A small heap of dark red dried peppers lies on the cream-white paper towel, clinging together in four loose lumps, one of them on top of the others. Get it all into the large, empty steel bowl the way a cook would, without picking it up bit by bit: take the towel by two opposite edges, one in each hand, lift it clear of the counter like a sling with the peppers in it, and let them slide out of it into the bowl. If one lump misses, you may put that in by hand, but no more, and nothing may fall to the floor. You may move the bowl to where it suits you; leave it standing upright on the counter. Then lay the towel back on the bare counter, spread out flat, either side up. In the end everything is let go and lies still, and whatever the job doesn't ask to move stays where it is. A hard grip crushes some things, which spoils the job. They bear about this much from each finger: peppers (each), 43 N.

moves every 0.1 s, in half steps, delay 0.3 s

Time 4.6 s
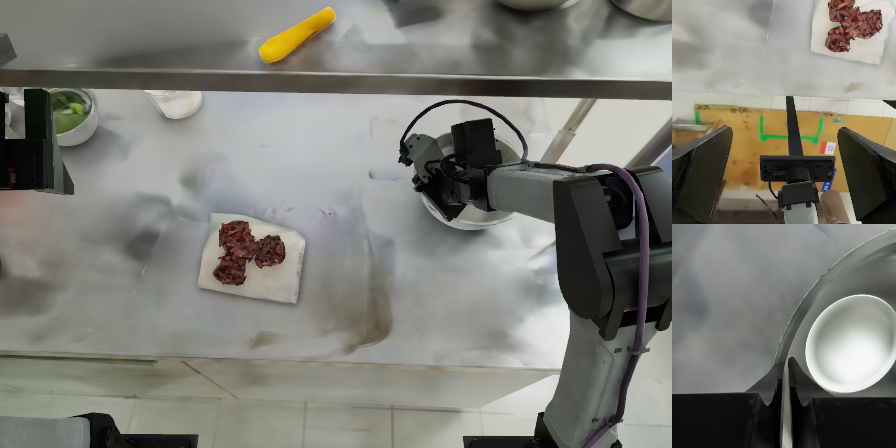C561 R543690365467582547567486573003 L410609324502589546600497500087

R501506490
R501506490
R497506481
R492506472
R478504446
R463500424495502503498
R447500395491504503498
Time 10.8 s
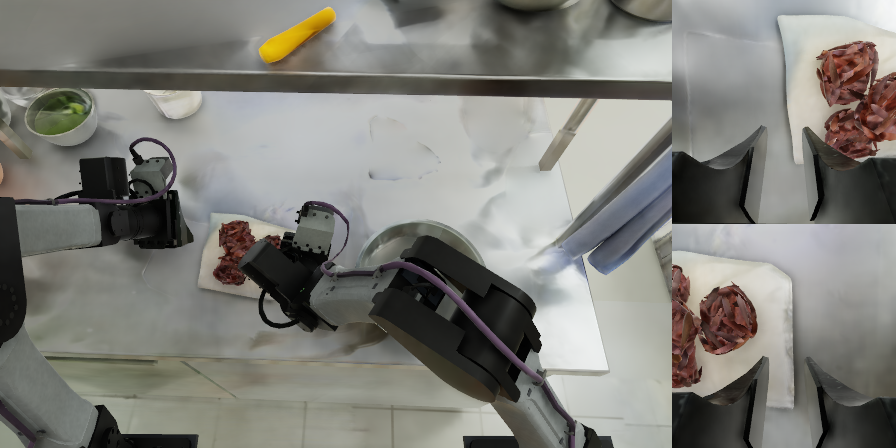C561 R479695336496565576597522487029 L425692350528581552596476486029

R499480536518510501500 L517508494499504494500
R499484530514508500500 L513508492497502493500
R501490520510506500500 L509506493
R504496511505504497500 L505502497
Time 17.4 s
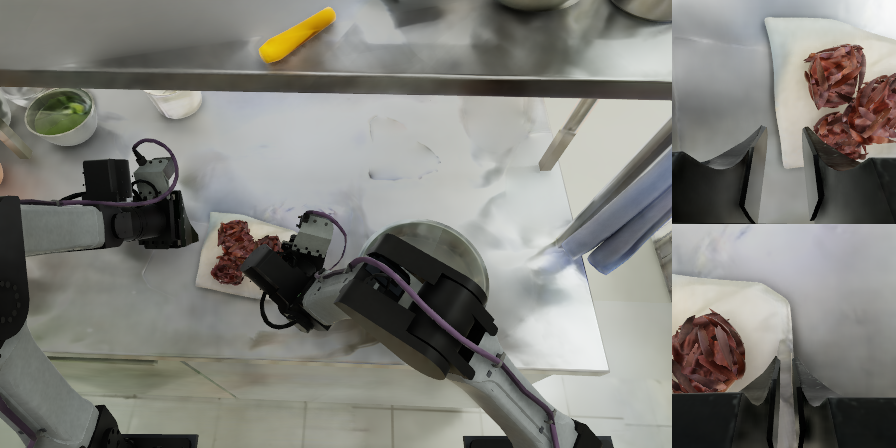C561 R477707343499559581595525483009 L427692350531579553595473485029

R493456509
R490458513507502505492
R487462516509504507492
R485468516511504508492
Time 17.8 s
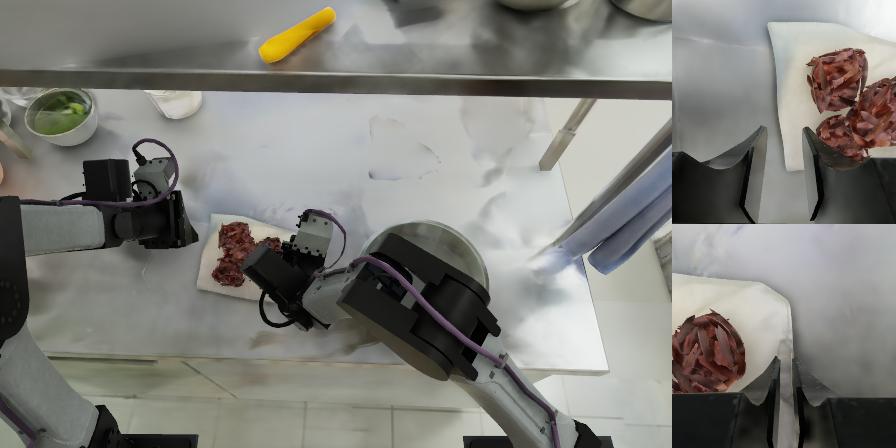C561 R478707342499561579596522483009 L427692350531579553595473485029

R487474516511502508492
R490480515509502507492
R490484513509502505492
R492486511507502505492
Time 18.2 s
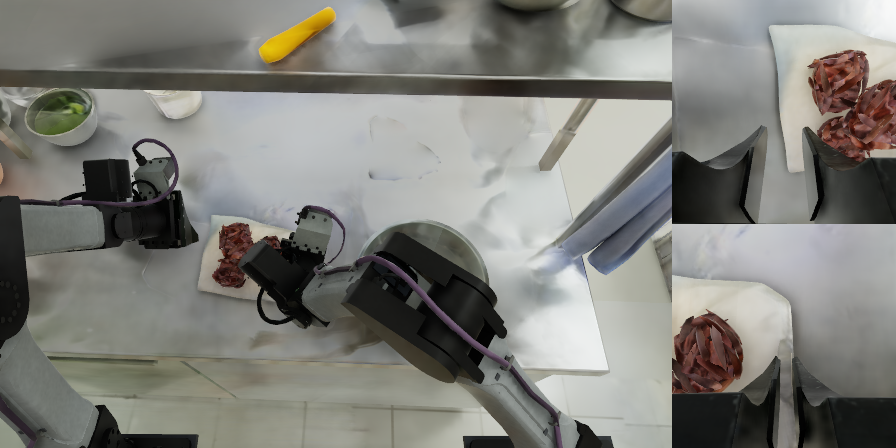C561 R478704342500562579596522483009 L427692350531579553595473485029

R492488511507502505492
R495490507506502503492
R497494506
hold
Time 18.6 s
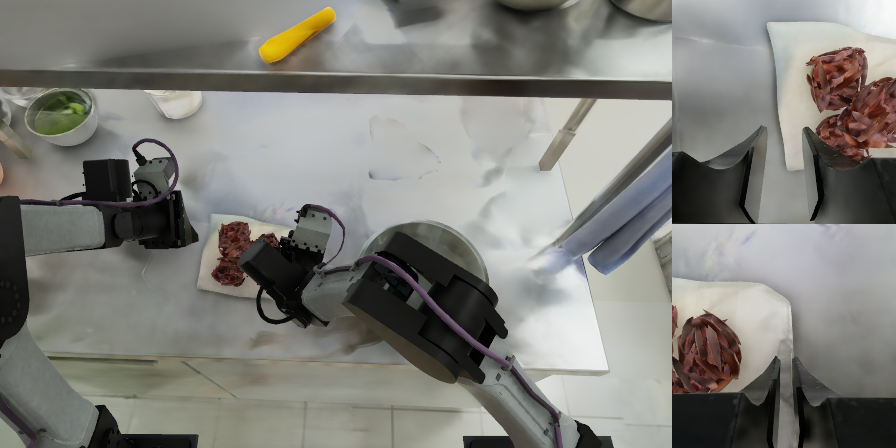C561 R477703343499560580596524483009 L427692350531579553595473485029

hold
hold
hold
hold
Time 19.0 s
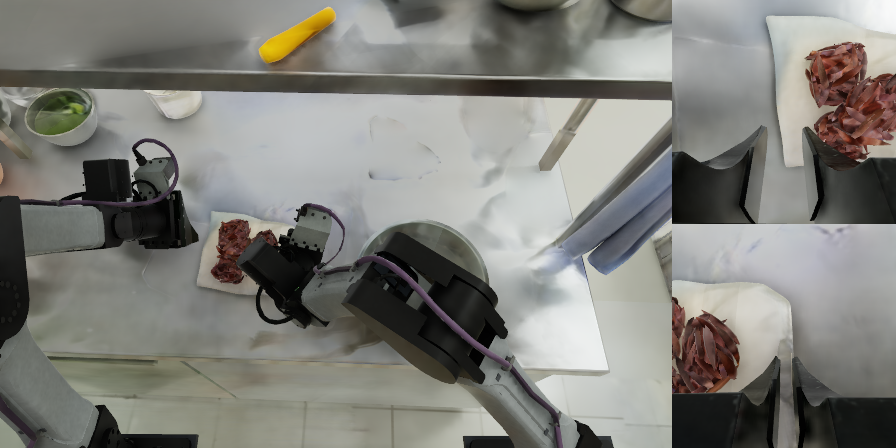C561 R477702344499558581595525483009 L427692350531579553595473485029

hold
L503520505
L507542509
L518562517
L526568526
L524548532510498501500
L515528535514498500500
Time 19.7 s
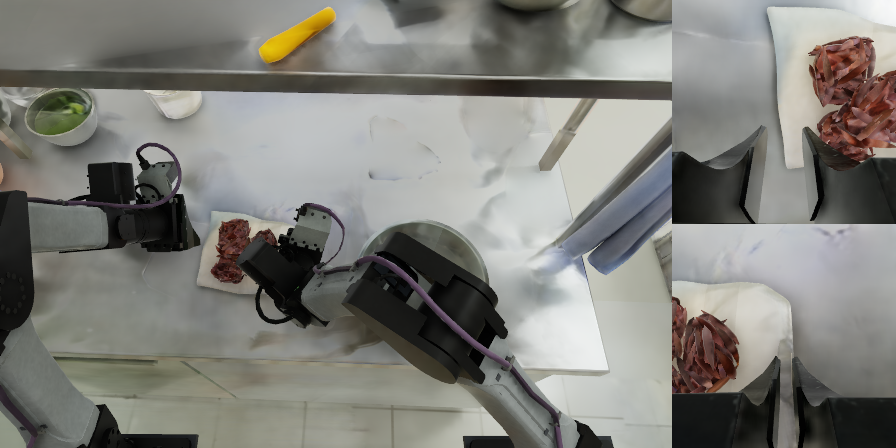C561 R477702344499558581595525483009 L427697349531581550595473486029

L505510533516496500500
L502504529514496500500
L503504521510496500500
L502508512508498499500
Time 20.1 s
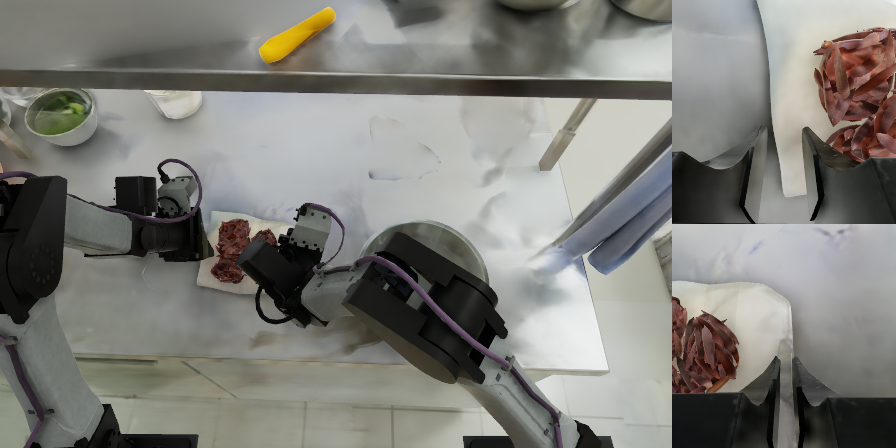C561 R477702344499558581595525483009 L431707349531582548595473485029

L503508509
L501508504
L502508500502498500493
L502508498500498500493
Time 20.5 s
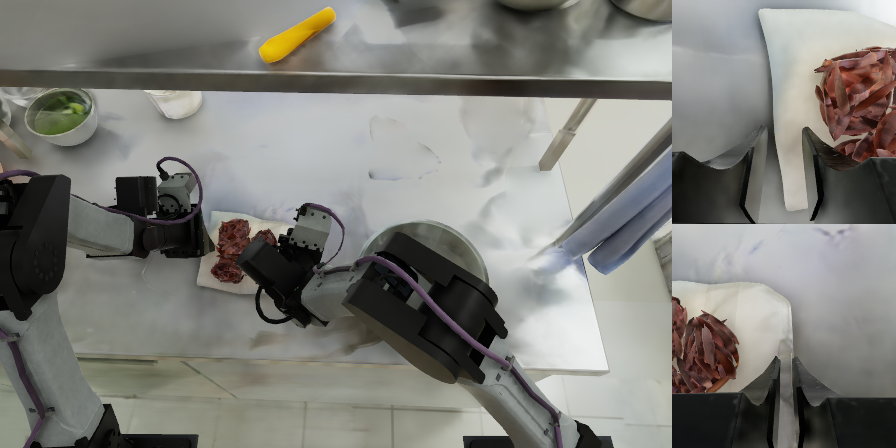C561 R477702344499558581595525483009 L431707352531580552595473485029

L502508498
L500508498
L500506498
L500506498
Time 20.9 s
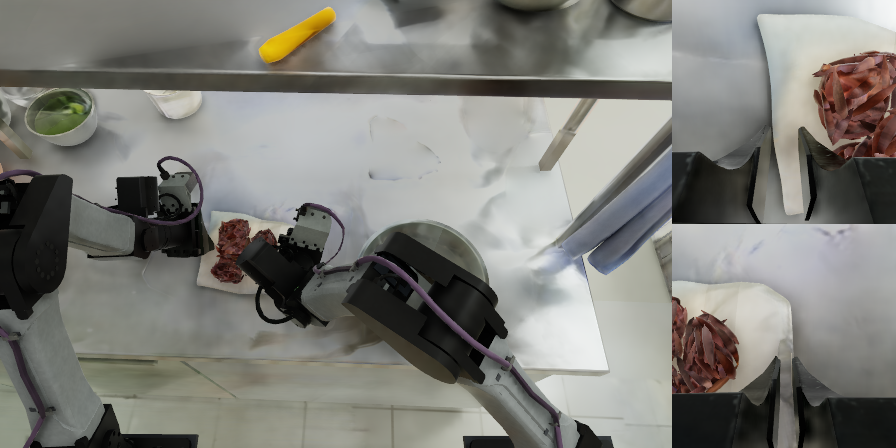C561 R477702344499558581595525483009 L431707353531579553595473484022

L501506496500500500494
L501506496500500500494
L499506494
L497504493
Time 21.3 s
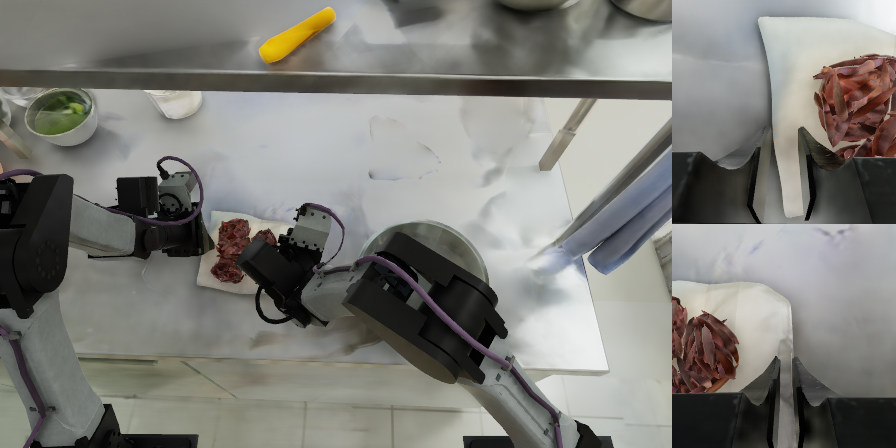C561 R477702344499558581595525483009 L431707353531579553595473485021

L497504491
L497504491
L497504491498500502493
L497504491496500501493
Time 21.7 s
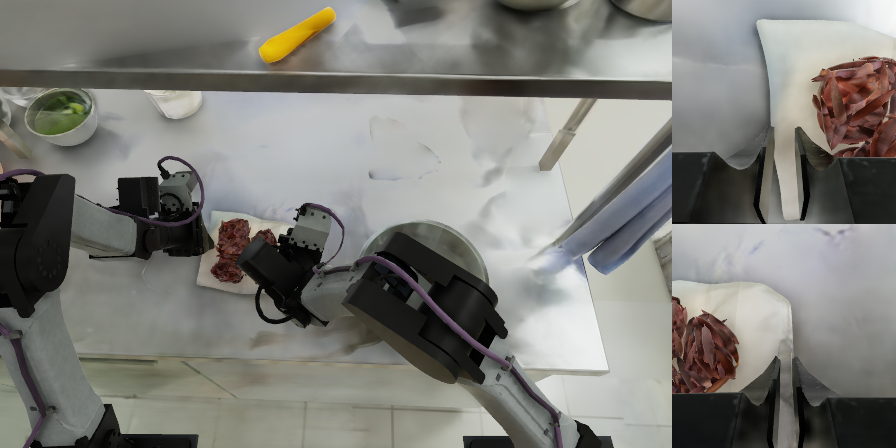C561 R477702344499558581595525483009 L432707354531578554595473484016

L499504492
L499504492
L501504492
L501504492
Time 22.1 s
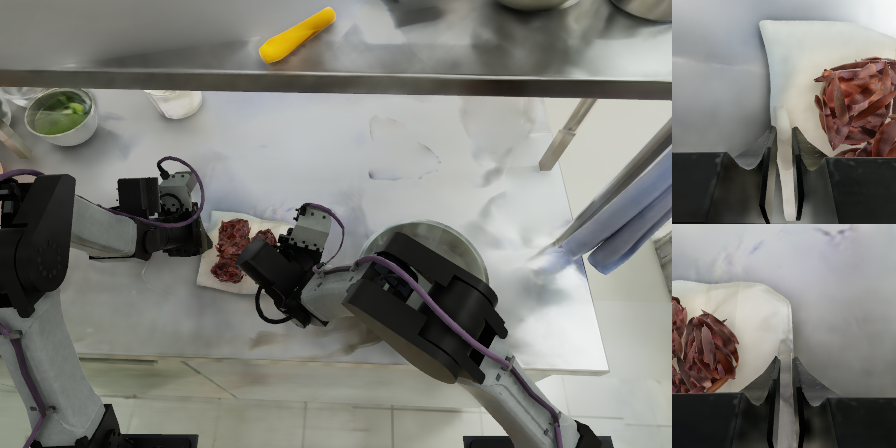C561 R477702344499558581595525483009 L431707354530578555595474485012

L501504492496500499489
L499504492496500499489
L499504492496500499490
L501502494498500500491
L501502494498502500491
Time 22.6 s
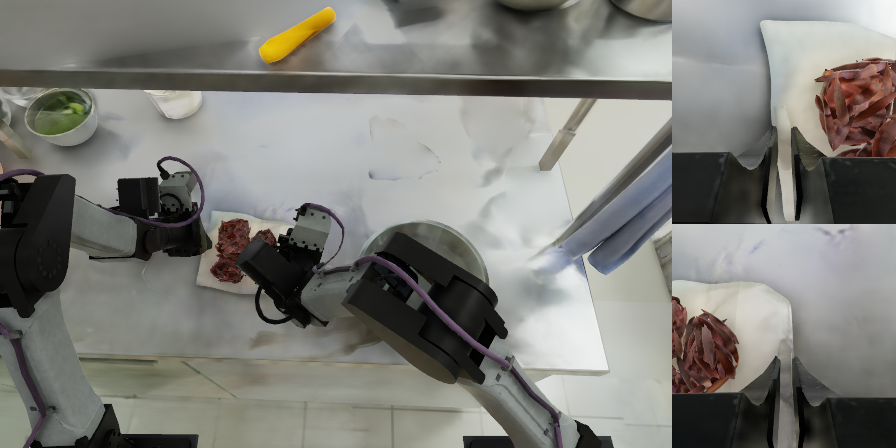C561 R477702344499558581595525483009 L431707354530578555595474485010

R500500500 L503494494
R500498500 L505484493
R500494500504500501492 L507470493502502500491
R498490500 L509458493
R498488502506500499492 L511452492504502499491
R500486502508500499492 L513444496505502497491
R503486507508502499492 L516448500507504495491
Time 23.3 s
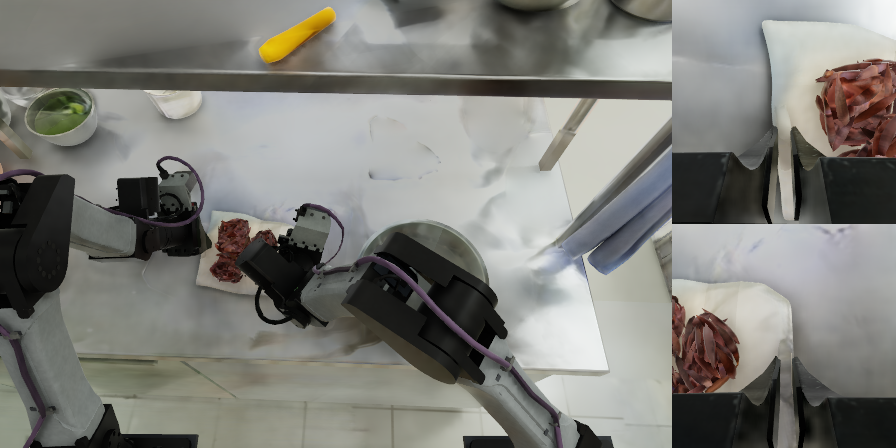C561 R476702344499558581595525483009 L431707354530578555595474485009

R505488509506502501492 L517456505507504495491
R505488509506502501492 L517462507507504495491
R505488509506502501492 L519464507507506495491
R503488507506502501492 L519464507507506495491
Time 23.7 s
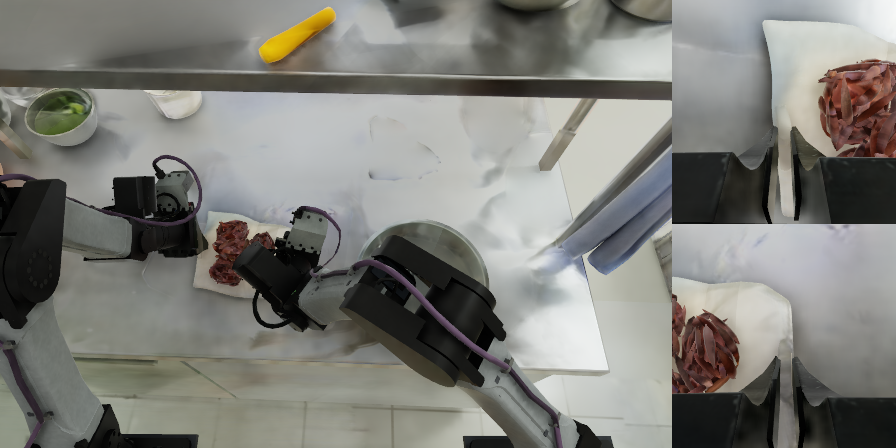C561 R476702343498558582596524485009 L430705352528579554596475487009

R503488507506502503492 L519464507507506495491
R503488507506502503492 L517468507507506495491
R501488506505502505492 L513478506505504495491
R497488508503502505492 L508490503
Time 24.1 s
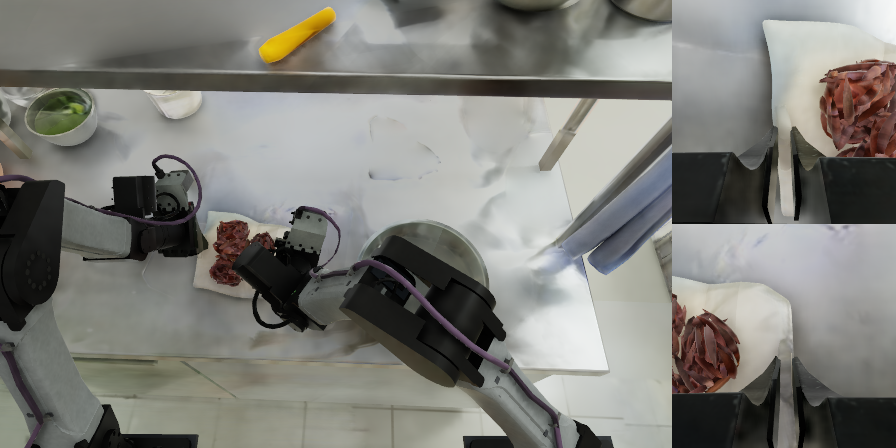C561 R476702343499558582596524485009 L431703352528579555596475487009

R495490507 L506496503
R497494506 L504498503
R497494506
R497494506
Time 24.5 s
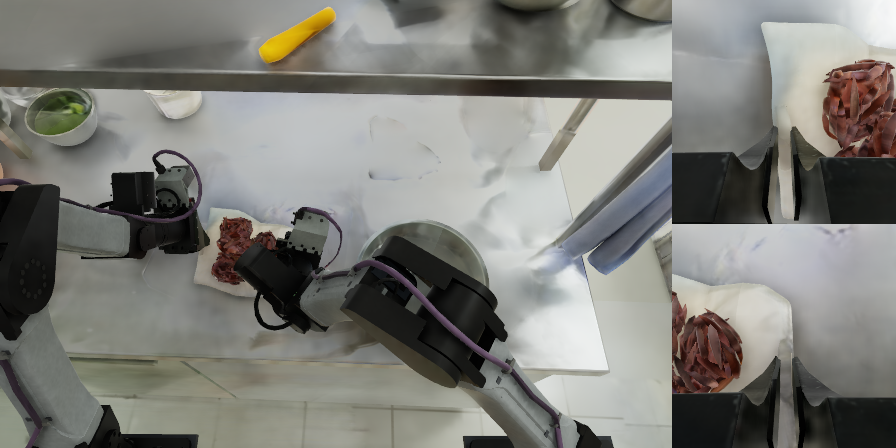C561 R476701343499556583596524485009 L432700352530578555595474485009

R497494506
R497496504
R497496504
R497496504
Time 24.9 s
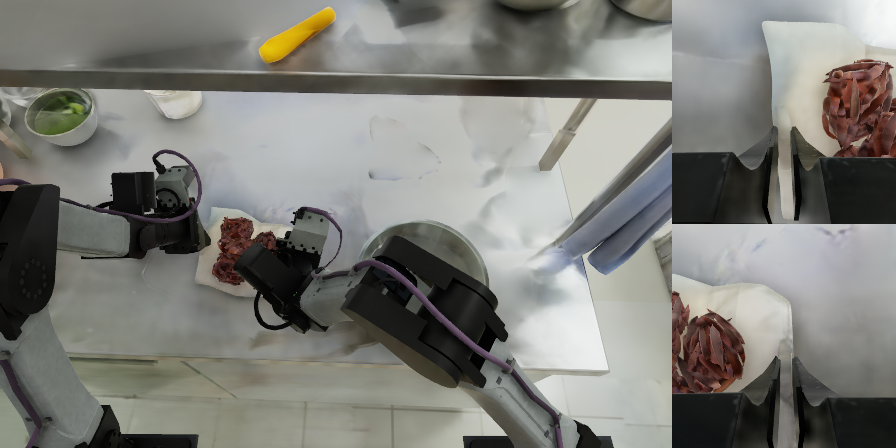C561 R476701343499556583596524485009 L433700352531577555595473485009

R497496504
R497498504
R497498504
R497498504
R497498504
R497498504
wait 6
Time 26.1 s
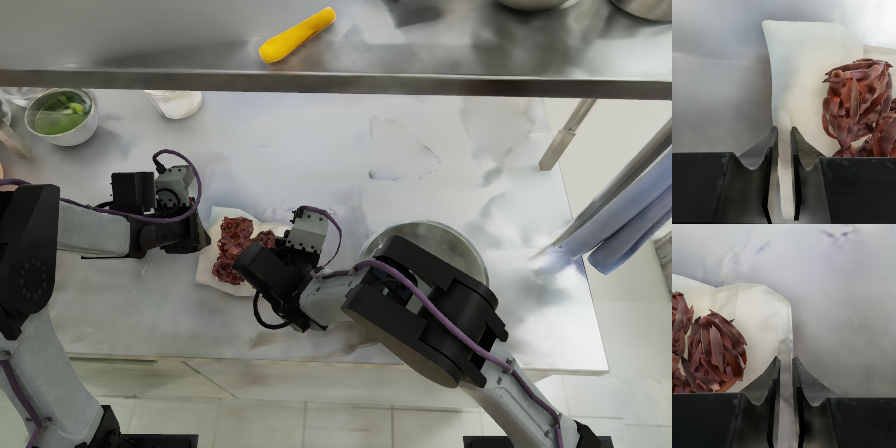C561 R476700343498556583596525485009 L433700352531577555595473484009

R500498500501500496492 L500494500501500504491
R500494500 L502490500501500506491
R496480499500500488492 L506476499502500510491
R496470497499500482492 L511464496504498517491
R501450494498500473492 L522446491505498523491
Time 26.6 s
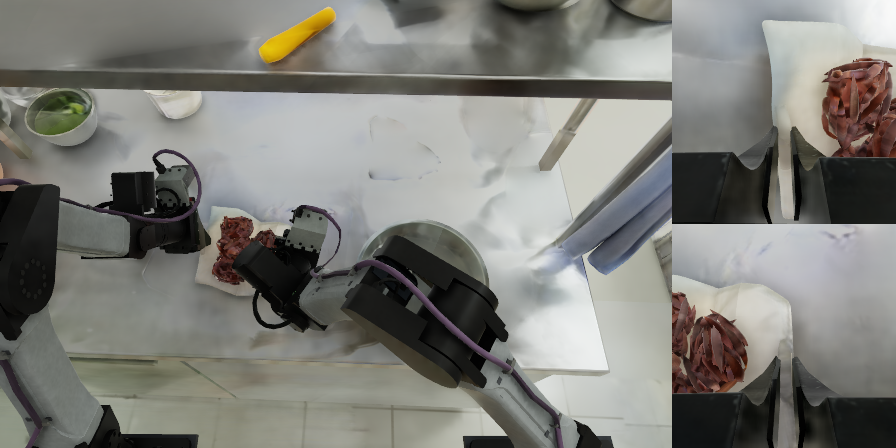C561 R475700344498556583596526485009 L433700352531577556595473484009

R510440485495498465492 L525436482502494527491
R537430471493494467492 L529432468497488522491
R554426464492490471492 L531430456492484515491
R576426455494486475492 L545432446489480506491
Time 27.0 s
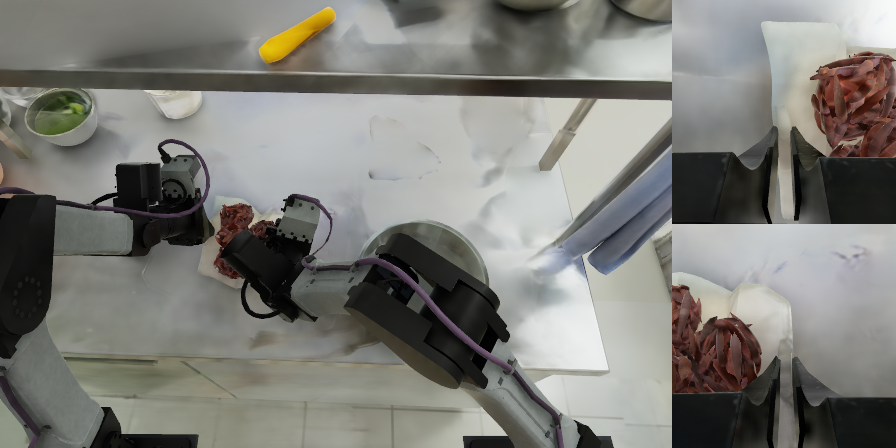C561 R473693347501554584596525484009 L437692355529575560596479480009

R592438453492484474492 L557434442487480504491
R606456455490482474492 L568440441488478502491
R611468460489480476492 L571442444488474502491
R615476461489480476492 L573448442488472502491
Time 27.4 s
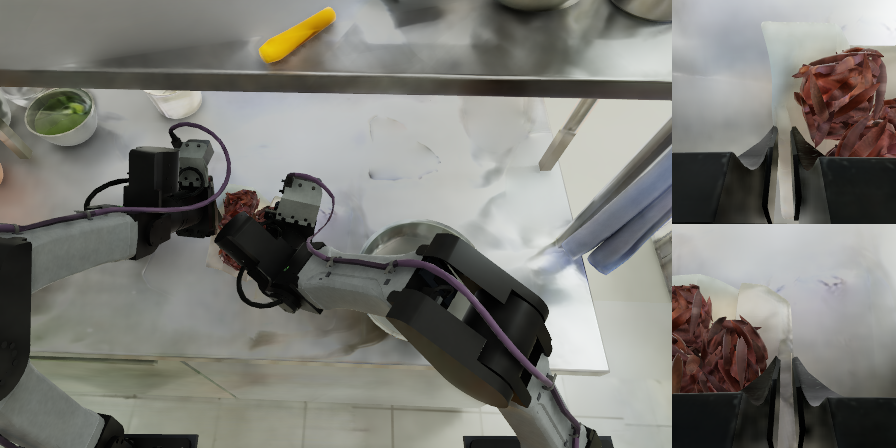C561 R478676344502552585597520486009 L445678351524574563597485482009

R611476462491478478492 L574452440490470502491
R604478465493476483492 L571460442490470502491
R604484465494474483492 L571464442491468503491
R604492467496474485492 L575472443491468503491
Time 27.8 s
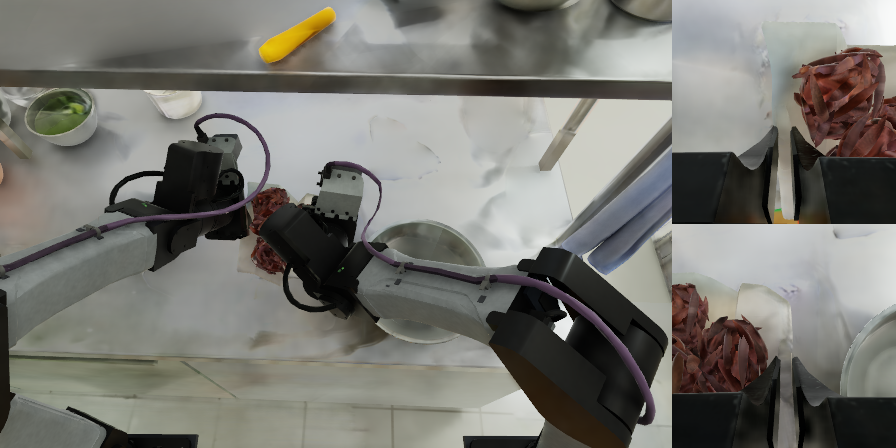C561 R495665339500554584599514491009 L462667344523574563597481487009

R600496467496472485492 L578478441493468503491
R596504468496470485492 L579488443493468505491
R592508467496468487492 L579502445493468505492
R590516465496466487492 L581516447493466507492
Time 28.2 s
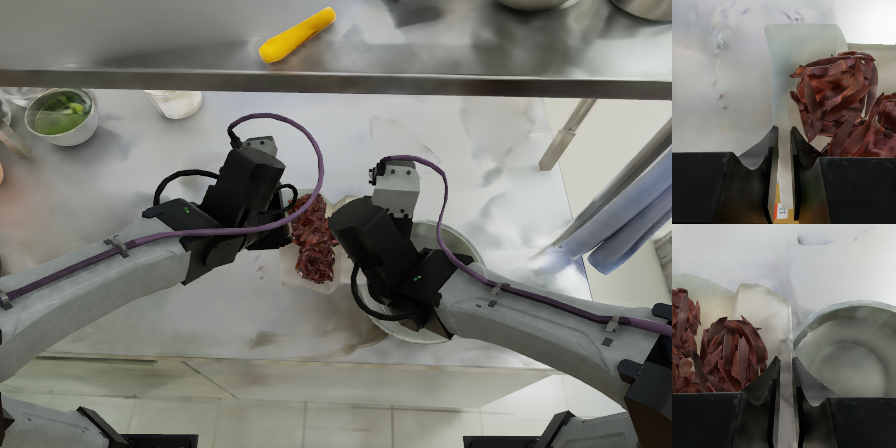C561 R514658335497555584599510497009 L479660336521574564597477495009

R584524464496464487492 L580520449495466507492
R578528463498464490492 L580520451497468508492
R572530464496462489492 L578522451499470506492
R553530468495464491492 L563522457499474506492
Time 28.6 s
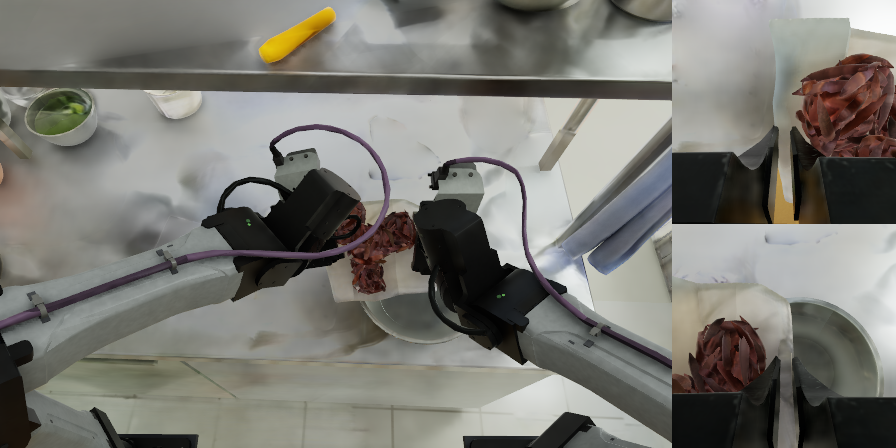C561 R534656331494555584600506503009 L496657328517575564597474505009

R539530471495464491492 L552520461501478506492
R514532472493466493492 L531518470501484508492
R502532476493468495492 L520516475500488510492
R485530480492472497492 L506514485500492510492
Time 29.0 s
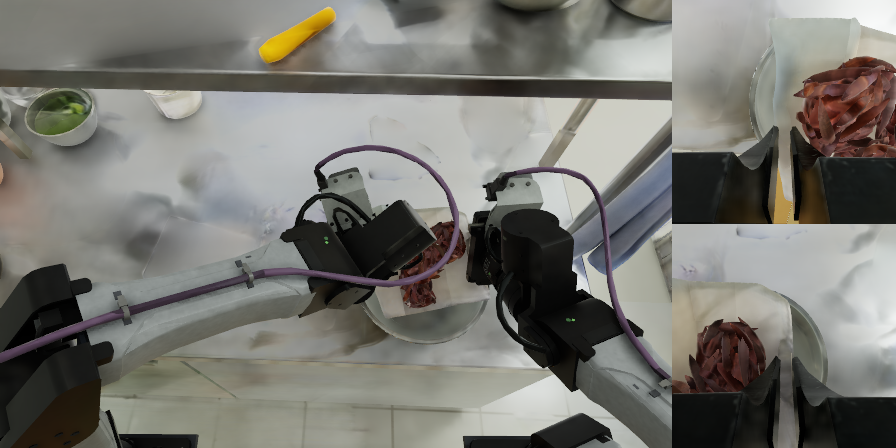C561 R550656327491554584600503509009 L512658322511575565595472516009

R478532483492476499492 L500512490502494510492
R474532482492478499492 L497510493503496509492
R476532482492480499492 L499508494503498509492
R478530483492482499492 L501508496505498509492
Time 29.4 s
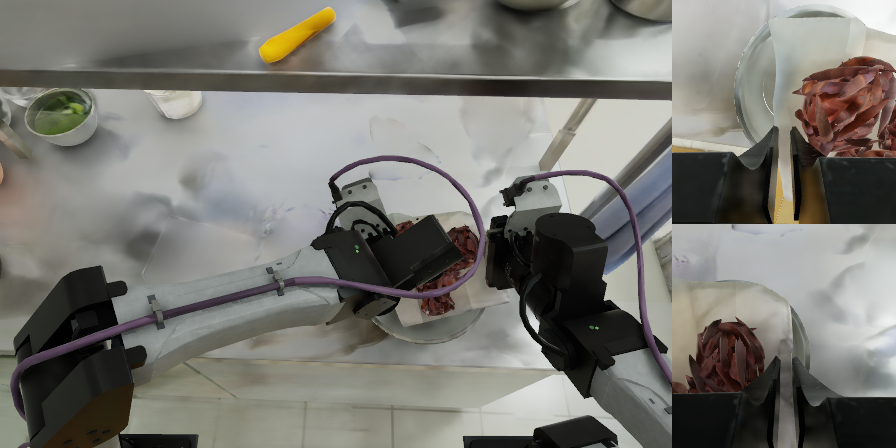C561 R555656326488553584599501514009 L516659319508576564594473521009

R478530485492482499492 L503508496505498509492
R482526487494484499492 L502506498505498507492
R483516491496488501492
R486510496498492502492 L499496508
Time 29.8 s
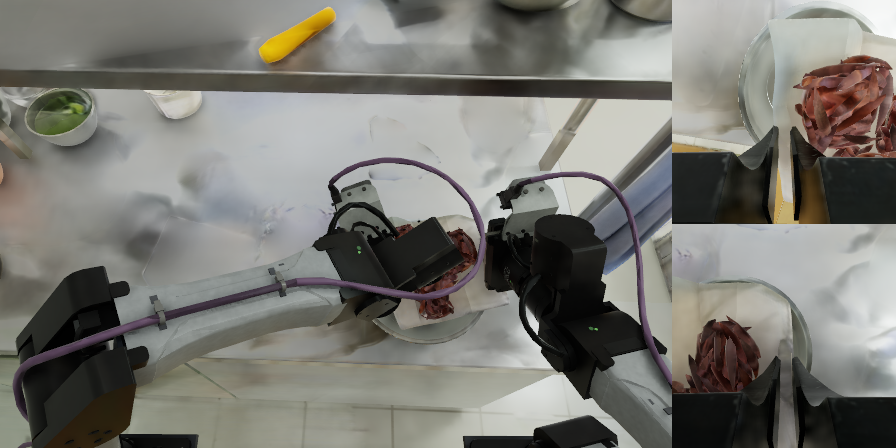C561 R554657325486554583599500517009 L515660318506577563594475522009

R492504501 L499494506
R496502501 L499498504
L499498504
hold
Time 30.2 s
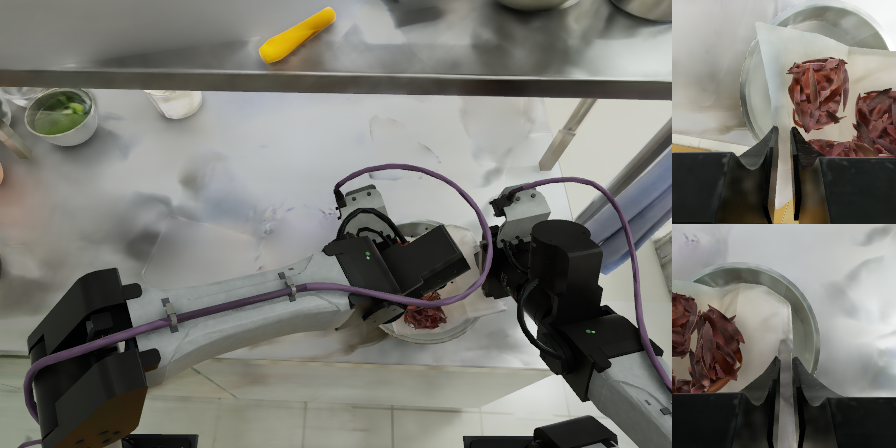C561 R553660324481556581598501522009 L516661317504576564595476522009

hold
hold
hold
R501504496494500499492 L500502498496500497492
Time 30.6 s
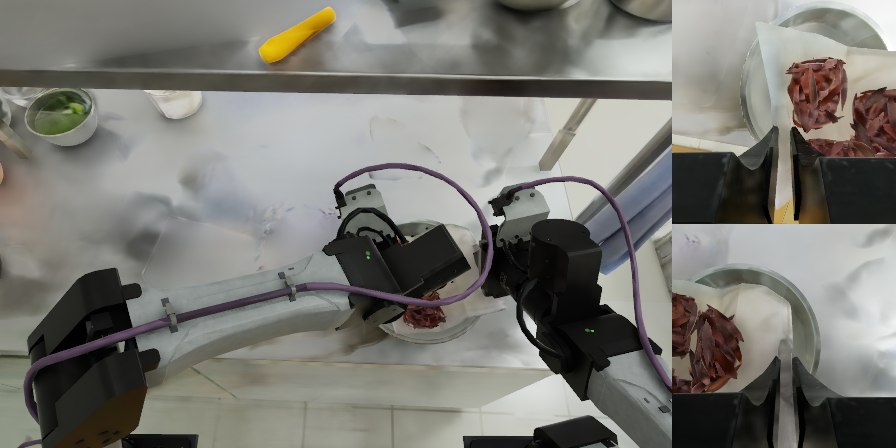C561 R552660324481556581598501522009 L515661318504576565595477522009

R501504492492500497492 L501502494492500497492
R504506484481500495492 L504506486483500495492
R506508475471502494492 L505510479471502492492
R507510467459502490492 L506516471459502490492
R508510461453502489492 L506524462449504486492
R508510459448504486492 L504526462444504485492
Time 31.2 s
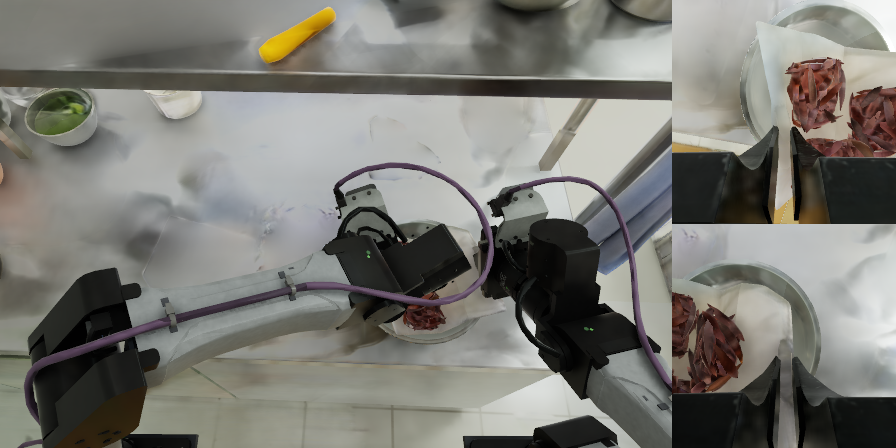C561 R553661323482559579598501522009 L516661317505577563595476522009

R509514455444504485492 L504526460440504485492
R513516457442504483492 L507524465438504483492
R516518458440506483492 L509522467438506483492
R518518460441506477492 L506518473439506479492
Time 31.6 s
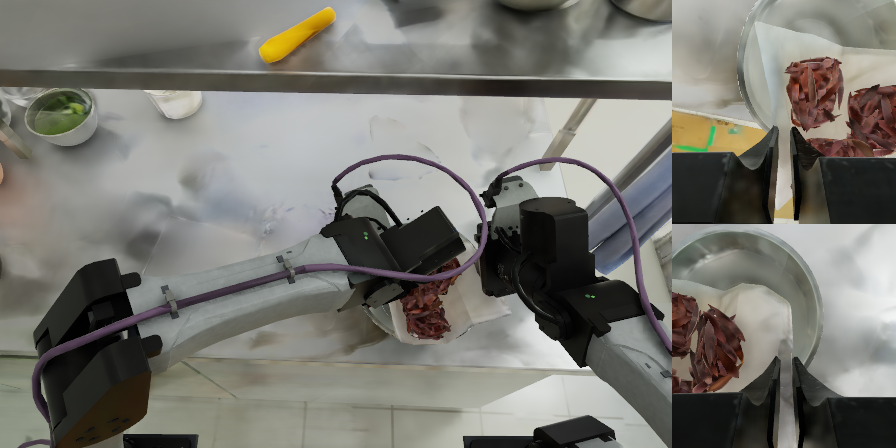C561 R553662321484574566597501522009 L516663314509588548594477526009

R518516458441504473492 L504516474441506477492
R521514457444500469492 L502510476441506475492
R523508455444498467492 L501504478443506473492
R525502455445496465492 L503496482444506471492
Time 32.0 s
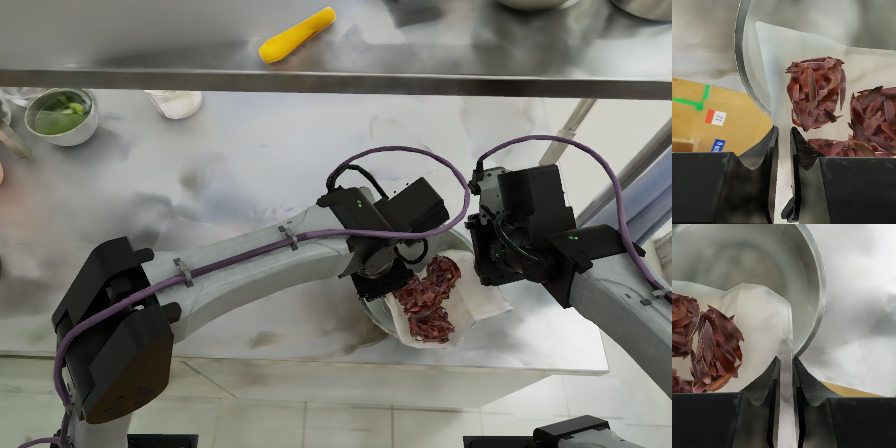C561 R553664321490588546598499522009 L517667313514596524592478533009

R527496458443492461492 L500492486446506472492
R529490458447490462492 L500486488449506474492
R531488456449488462492 L498482488453506477492
R531486454456490469492 L499480482461508480492
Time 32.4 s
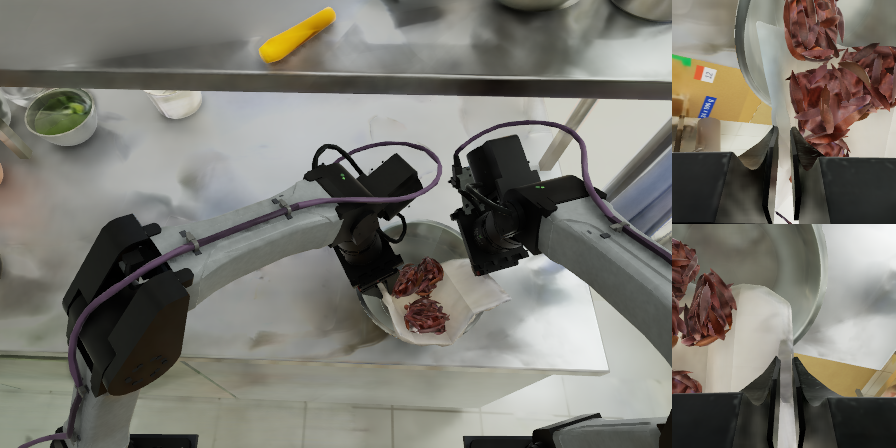C561 R553666321500596527597493525009 L516670314523597502589478540009

R531484452462490472492 L497480477466508483492
R530484452469494477492 L498482475474506486492
R527484456474496482492 L499482478477506489492
R524486459478496485492 L499484482481506489492
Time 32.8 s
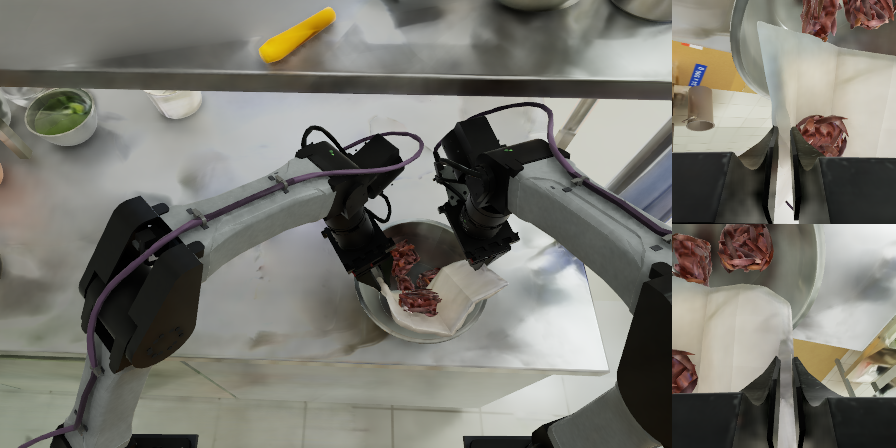C561 R553666323509599513594487531009 L516670316530595487587478544009

R522488461480498485492 L498486484483504489492
R522488463480498485492 L496488485485504492492
R521488465482500485492 L498490486487502492492
R519490466484500487492 L500492486489502494492
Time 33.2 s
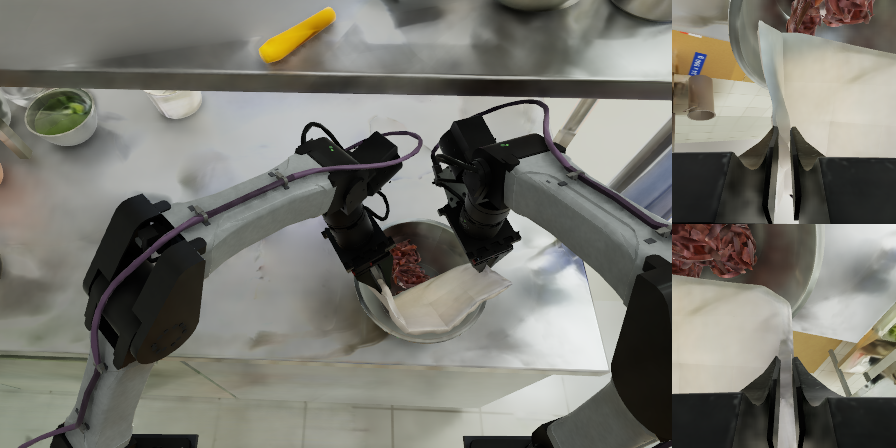C561 R554666321511599509593486533009 L516669315532593483587478544009

R515494468485500490492 L504496486493502495492
R512496474487500492492 L502498488494502497492
R509498481491500495492 L501500492
R504498488494500497492 L499502496
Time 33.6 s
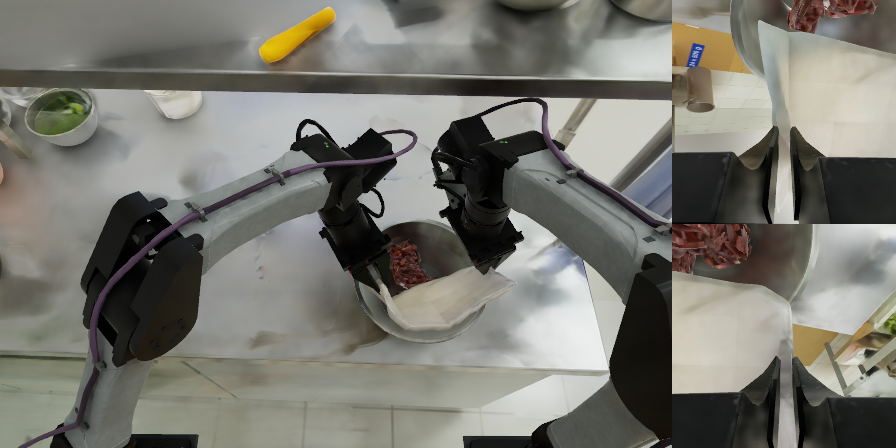C561 R555665320515599506593484534009 L515668314534592479587478544009

R501498492 L498504498
L498504500
L498504500
L498504500
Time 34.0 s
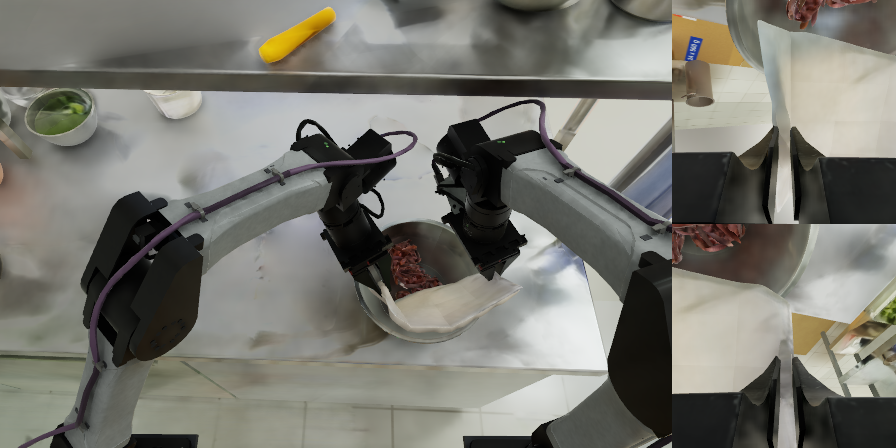C561 R557665317518598502592482535009 L516667313535590477587477544009

L498504500
L498504502
L498504502
L498504502
L498504502
R499496496503502505492 L499500496506500503492
R499492492509506507492 L500496490509500505492
R501484482522510517492 L503486482525498510492
R500474474535514525492 L510468477541498512492
R496464475547516535492 L515450484560498515492
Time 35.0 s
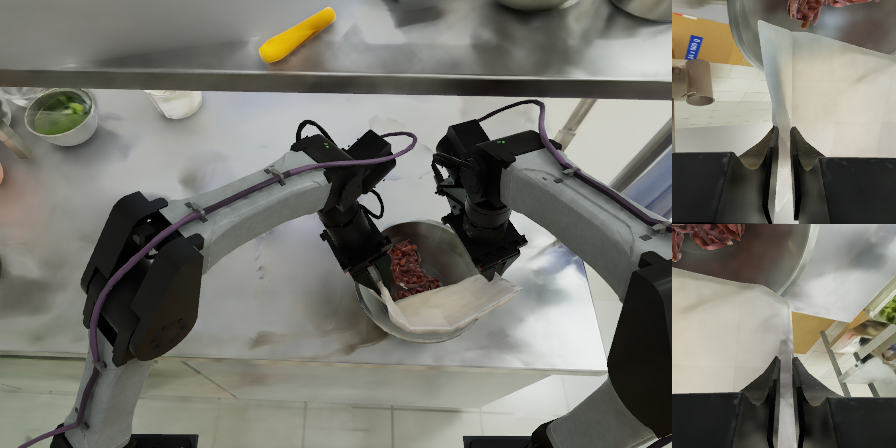C561 R557664317518598502592482535009 L516667312535591476587478544009

R492462489556518543492 L519434509575496515492
R486470502562514546492 L516434529582492517492
R478474515564510546492 L508442538584490519492
R473482530570506543492 L503454547586490519492
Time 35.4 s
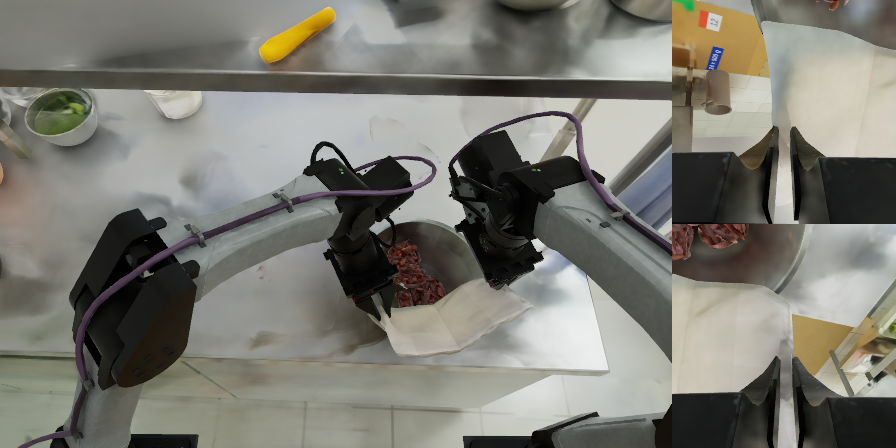C561 R558660311510598517595485529009 L516667303525595483591482537009

R471484542575504540492 L498458556590490518492
R465486559583504539492 L490460577595490514492
R460478579589504538492 L488454593602492509492
R441470598580506532492 L475446614590494504492
